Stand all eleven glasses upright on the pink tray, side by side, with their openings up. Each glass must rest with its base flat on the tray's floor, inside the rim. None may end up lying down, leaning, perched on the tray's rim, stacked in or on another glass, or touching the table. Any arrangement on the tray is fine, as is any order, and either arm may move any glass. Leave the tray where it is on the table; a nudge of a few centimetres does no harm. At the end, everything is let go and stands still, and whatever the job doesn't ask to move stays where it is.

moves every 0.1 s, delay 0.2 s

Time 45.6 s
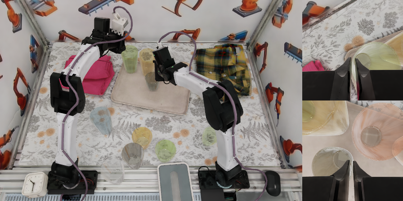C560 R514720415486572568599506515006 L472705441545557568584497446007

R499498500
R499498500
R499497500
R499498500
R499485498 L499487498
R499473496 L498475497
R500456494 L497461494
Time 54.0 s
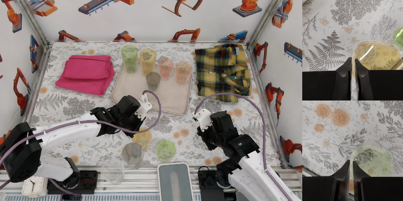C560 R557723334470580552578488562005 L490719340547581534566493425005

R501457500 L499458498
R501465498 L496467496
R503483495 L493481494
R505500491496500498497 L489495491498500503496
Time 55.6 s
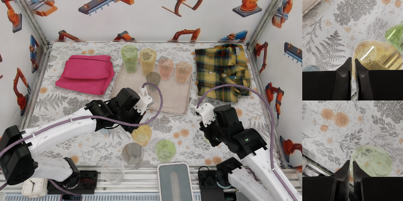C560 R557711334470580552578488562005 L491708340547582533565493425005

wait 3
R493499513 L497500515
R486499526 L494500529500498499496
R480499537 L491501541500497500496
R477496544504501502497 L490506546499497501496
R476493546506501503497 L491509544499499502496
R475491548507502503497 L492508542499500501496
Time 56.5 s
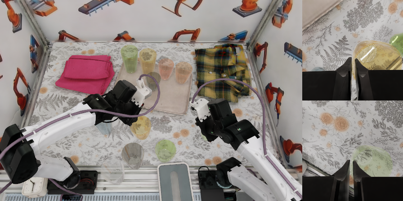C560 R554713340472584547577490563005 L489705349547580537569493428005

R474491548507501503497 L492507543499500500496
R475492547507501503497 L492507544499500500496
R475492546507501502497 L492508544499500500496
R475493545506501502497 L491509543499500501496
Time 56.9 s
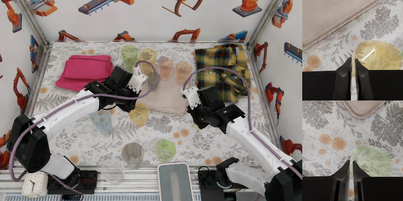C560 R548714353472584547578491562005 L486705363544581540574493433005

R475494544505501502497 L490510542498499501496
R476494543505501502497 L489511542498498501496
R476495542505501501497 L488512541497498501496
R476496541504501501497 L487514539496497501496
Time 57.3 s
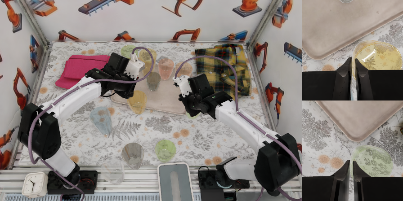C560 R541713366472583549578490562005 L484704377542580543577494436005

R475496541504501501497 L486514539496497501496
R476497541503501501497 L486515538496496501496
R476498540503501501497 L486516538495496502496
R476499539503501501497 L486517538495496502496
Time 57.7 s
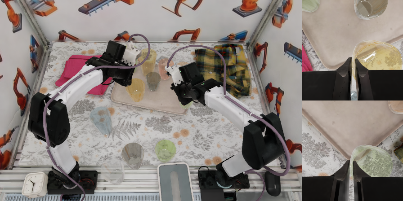C560 R534712377472582550578490561005 L481704390540579547581494441005

R477502538 L487519539494495502496
R477503537 L487522538494494502496
R484503525 L489523524494496502496
R485504522 L492526520493495502496
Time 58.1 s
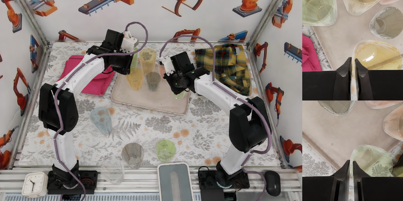C560 R526712391471581551579490561005 L479703406537578550585494447005

R487505520 L493526518493495502496
R486505522 L495525523494494501496
R490507515 L492526516494494502496
R495511506 L489530507494495502496
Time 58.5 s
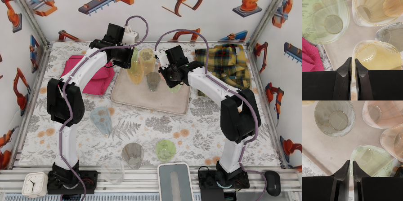C560 R522713399471580552579489560005 L480704415536578551586494449005

R498514501 L489533502494496503496
R498516500 L489534501494497503496
R498518500 L489537501494497503496
R499521499 L489540502494497503496
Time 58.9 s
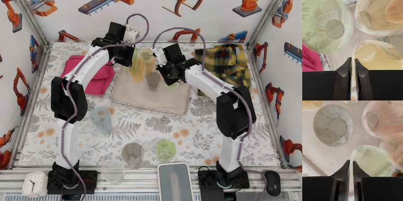C560 R520714402471580552579489560005 L481705417536578551587493451005

R500523497 L489541502495497502496
R500525496 L490540504496497502496
R500524496 L490538504496497502496
R500520497 L490532505497497502496
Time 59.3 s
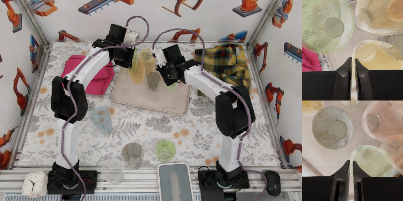C560 R520715403470579553579489560005 L480709416535579550587492452005

R500517497 L490529505497497502496
R500515497 L490529504496497502496
R500514496 L490529503496497502496
R501515496498501498497 L489529503496497502496
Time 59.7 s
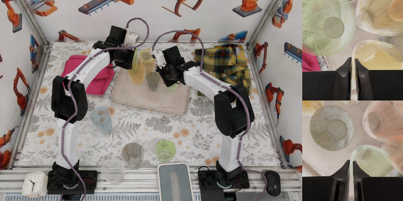C560 R520717403470579553579489560005 L481710417535579551587492452005

R501513495498501498497 L489529503496497502496
R501509497 L490526502496498502496
R500503499 L494517501497499502496
L498505501
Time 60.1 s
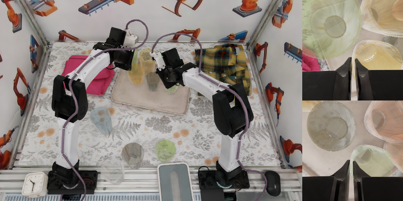C560 R520721402472581552579489560005 L479715417534580549588492453005

L501497501
L502495500
L501496500
L501496500
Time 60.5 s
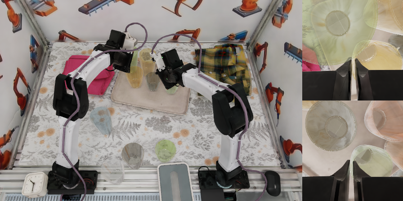C560 R520721402472581552580489559005 L478718418532582548589492454005

L501496500
L501496500
L501496500
L501496500
L501496500
L501496500
R500499500500500500516 L501497500501500500515
R500499500500500500516 L501496500501500500515
R500499500500500500513 L501497500501500500512
L500497500
L500497500
L499497501
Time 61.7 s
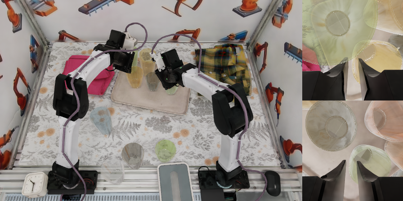C560 R520721402472581552580489559019 L478718418532582548589492455018

R501486498 L499484499
R502474497 L498472497
R504458495 L497456494
R506445492 L495446490
R503445481500499500500 L490452479
R499448470500497501500 L486463470497498501500
R494459458499496501500 L483480459495498502500
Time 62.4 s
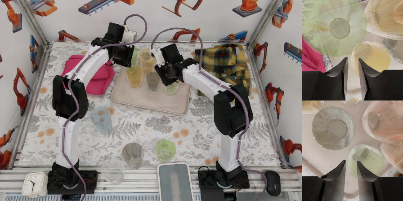C560 R519714403472581552580489559019 L478707419533579552589493454018

R491469453498495502500 L481494455494497503500
R491478451498496502500 L480504455493496503500
R493487448497496501500 L480506458494496502500
R494492448496497501505 L481504461496496501505
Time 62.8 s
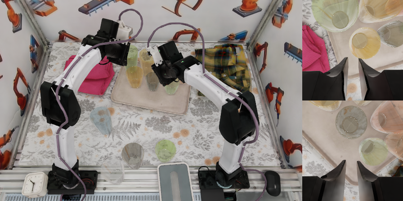C560 R514702394468580551576490564019 L474696410532579553589494455018

R493493449497497501505 L481502463498495501505
R494491451497497501505 L481500466500495500506
R494491452498497501500 L481499468501494500500
R495491453498498501500 L481501469500494500500
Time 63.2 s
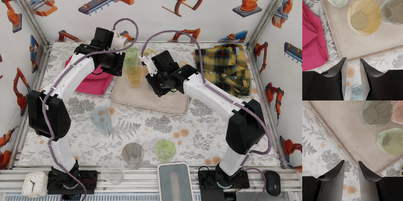C560 R509701379464581547572492569024 L469697397529582550590494457023

R496492452498498501500 L481501469500494500500
R496492453497498501505 L480503469500494500505
R497492453497498501505 L480504468499494501505
R497493454497498501500 L479503468499494501500
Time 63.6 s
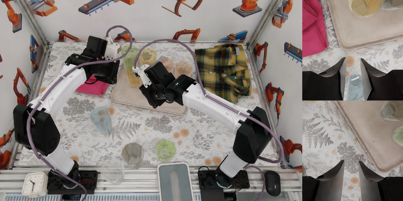C560 R502699365460580544568494573026 L464695386528581552591495459026

R498494453497498501500 L479503467499494501500
R498493454497498501500 L478504465498494501500
R499493454498498500500 L478505464497493501500
R499493455498498500500 L478506463496493501500
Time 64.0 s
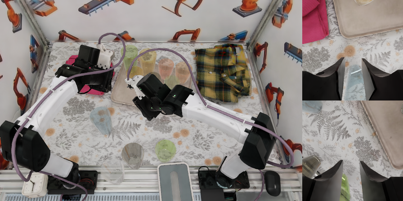C560 R497697351455580540564497577030 L459693376526580555592496462030

R500495456498498500500 L478509460495494502500
R502497460497499500500 L478512460494494502500
R504499465497500500500 L480514463493494502500
R506499472498500499500 L482515468493495502500
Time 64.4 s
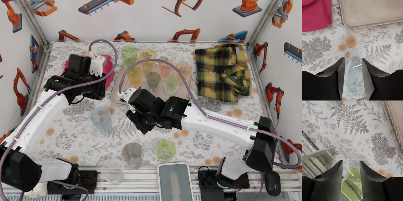C560 R491696337452580535559500581030 L454691367524577559594497466030

R509499482 L487516477493496502500
R510499486 L488517479493496502500
R510500487499502499500 L489518481493496502500
R509500486499501500500 L489518480493496502500
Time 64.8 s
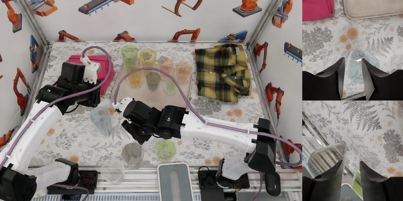C560 R488696328450581533557502582030 L450691360523577560595497468030

R509501487 L489516482493496502500
R510501490500500499500 L490515483493496502500
R509499491 L490516484493496502500
R508498491 L490516483493497502500
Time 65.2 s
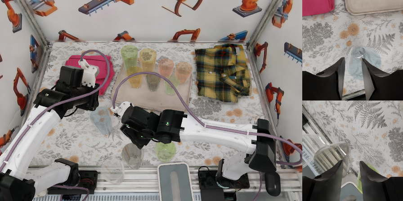C560 R487697324451581531556502583030 L449692357521578559595497469030

R508499491500500500500 L490516483494497501500
R509499494 L492515485494497501500
R510499497 L493515487494498501500
R510499499 L495514490493498501500
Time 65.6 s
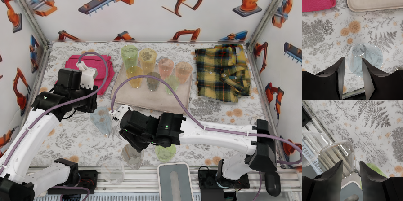C560 R487697322450581531555502583030 L447692355521578560595497470030

R510499499 L495515491493498502500
R509498499 L496514490493498501500
R506497500 L496514491493498501500
R504498500 L496513492494498501500
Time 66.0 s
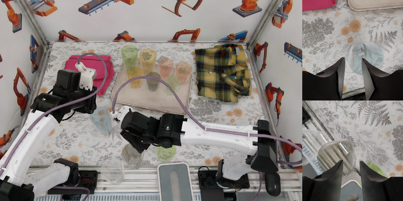C560 R488697321450581531555502583030 L447692354520578560596497471030

R503501500 L497509494496499501500
R502502500 L499505497
R502502500 L500502499
hold
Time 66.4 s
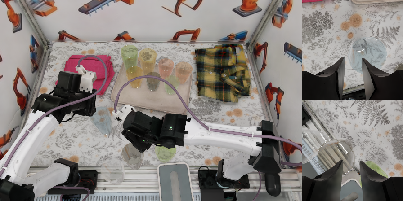C560 R489696321450581531556503583030 L446695352519581556596497472030

hold
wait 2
R498514502 L499514503
R496528503 L499527504
R494532504 L499532506
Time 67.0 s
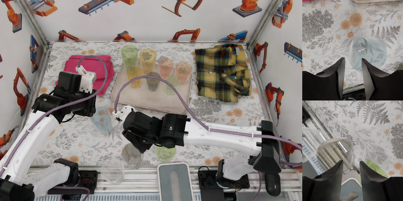C560 R489697321451581531556502583030 L446696352518581555596497472030

R488526505501500504500 L501524511504500499500
R484512505501500506496 L503507515507501498495
R484505505501500506500 L504497516508501498495
R485501504501500505500 L504492515507501498500
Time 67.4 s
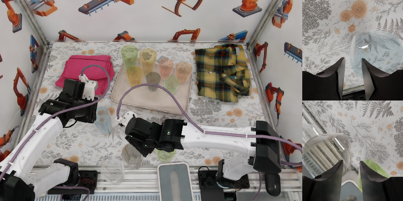C560 R492707320454583530556501583029 L444707350516585550597497474029

R487501504501500504500 L504493512506502498500
R490502503 L503494510505502499500
R491503503 L503495509504502499500
R493503502500500501494 L503495508504502499495
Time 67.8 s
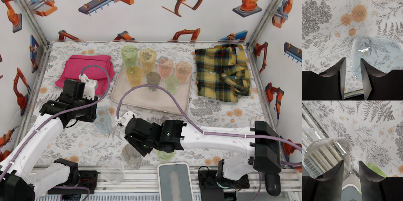C560 R490706321451582531556502583026 L445707351517583553597497474025

R495503502500500500494 L502495505503502499495
R497502501500500500477 L502496503502501500476
R498499501500500500480 L501497502501501500479
R499498501500500500491 L501497501500501500491
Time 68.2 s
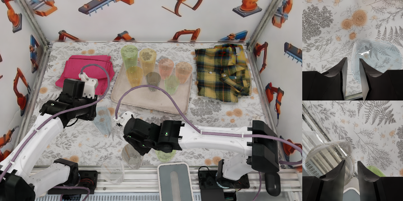C560 R488707321450581531556502583015 L445707353517582555596498474015

R499498501 L502498500
R499498500 L501498500
R499498500 L501498500
R499491500 L501491500
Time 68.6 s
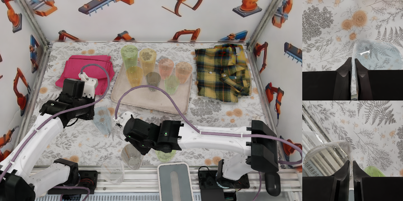C560 R488708321450581531556502583005 L445707353517581556596498474005

R499485500 L501485500
R499469500 L501469500
R500455500 L501457499
R501462500 L500466497
R505479499 L499483493
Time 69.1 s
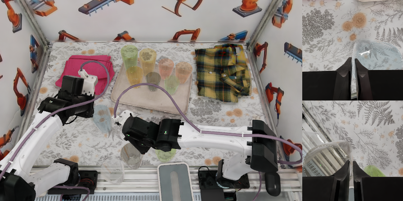C560 R487703322450581531556502583005 L445701354517581556596498473005

R510496498499500497497 L499501489496500500496
R510499498499500497497 L499504489496500501496
R506497499 L500502493
R505497499 L500501494
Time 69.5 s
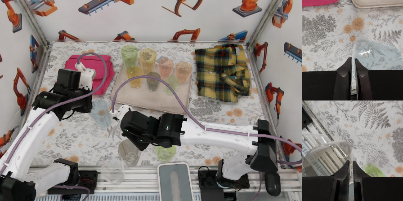C560 R486697322449580532556503583005 L445695355518580557596498473005

R503496499 L499501495
R502495499 L500500497
R501495499
R500494499
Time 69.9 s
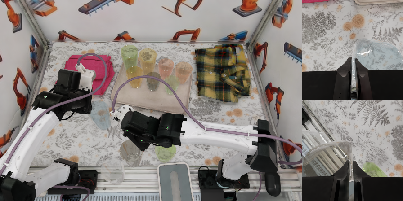C560 R488697322451581531556502583005 L445695354517581556596498473005

R499494499
R499494500
R499494500
R499494500
R499496500
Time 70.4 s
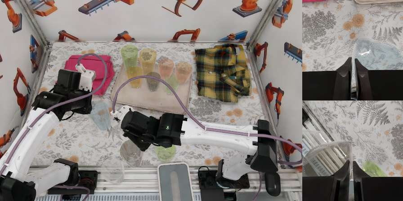C560 R488697322451582531556502583005 L445695354517581555596498473005

R499497500
R499499500
hold
hold
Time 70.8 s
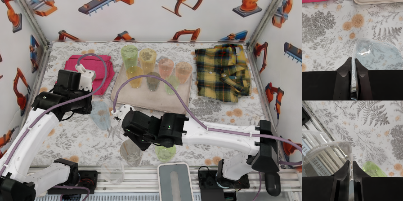C560 R488696322450581531556502583005 L445695353518581556596498473005

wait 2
R505501513 L502501509
R510501526500501499497 L505501517500499500496
R515502536 L508501526
R516502537500500500497 L511498534
R515502534 L511492539504498499496
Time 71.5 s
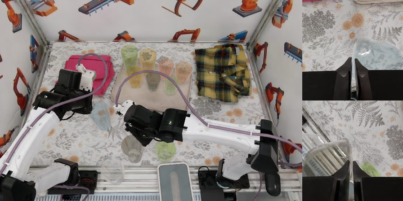C560 R490696328452581533559502581005 L445696354517583554596497473005

R513503533500497501497 L511490541505497499496
R511504533500497501497 L511490541505497499496
R510504534500496501497 L510492540505497499496
R508503536500496501497 L510493540505498499496
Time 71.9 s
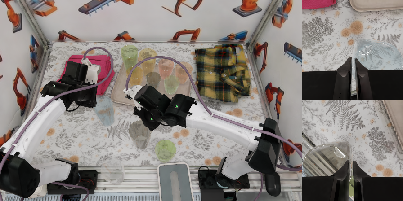C560 R497696341454581536563502578005 L448697362517584552597497474005

R505503537500496501497 L510494539505498499496
R503505538500496501497 L510494540505498500496
R504510538499496500497 L511494540504498500496
R505513538498496499497 L510494540504498500496
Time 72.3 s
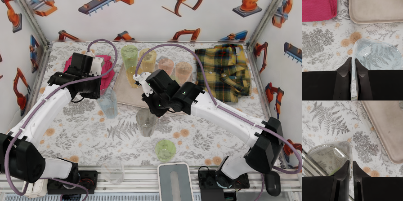C560 R503694354454580538565502576005 L451697370516583553597496475005

R504511539498496500497 L510495540504497500496
R504511539498496500497 L510496539504497500496
R506512538498496500497 L510497539504498500496
R507514537498496499497 L510498539504498500496
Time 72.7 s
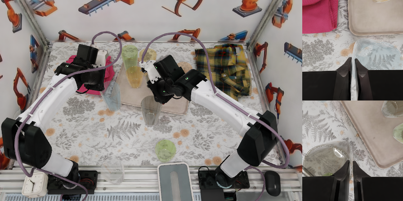C560 R508693368454580539567501574005 L454696379516583553597497477005

R507515536497496499497 L510499539504498500496
R507517536496496499497 L510501538503498500496
R508519535496496499497 L510503538503498500496
R504520521495496498497 L507503529503498500496
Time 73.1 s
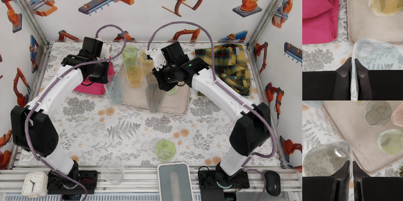C560 R512693380455579542568501573005 L457696387515583554597497478005

R503522517495496498497 L505506524503498500496
R502522515494496499497 L505508520503499500496
R502522518495496499497 L505509521503499500496
R502522514495497499497 L504508520503499500496
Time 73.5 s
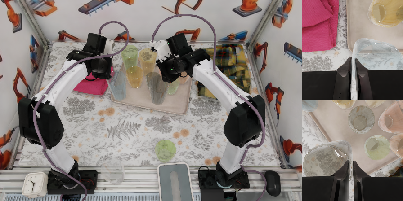C560 R516694391455579543569500573005 L459698393515583554598496479005

R499526505495497499497 L503508517504499500496
R495528498494496500497 L502507515504499500496
R494531497494496500497 L502509514504499500496
R495534498495496499497 L501513511
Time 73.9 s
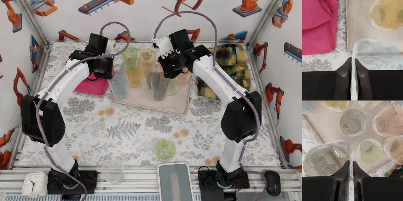C560 R518695396456579543569499572005 L460700395515583554598496479005

R495537498495497499497 L500515508
R495537499495497499497 L500515508
R495535500495497500497 L500514508
R495533500496497500497 L501513508
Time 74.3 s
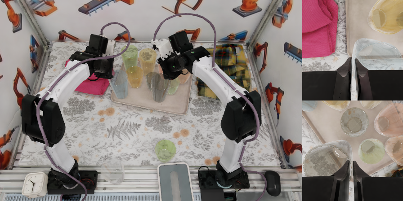C560 R518697395456579542568500573005 L460701396515582555598496479005

R495532500496497500497 L500512508
R495530499495497500497 L500510508
R495527499496497500497 L500509508
R495526499496497500497 L500509507
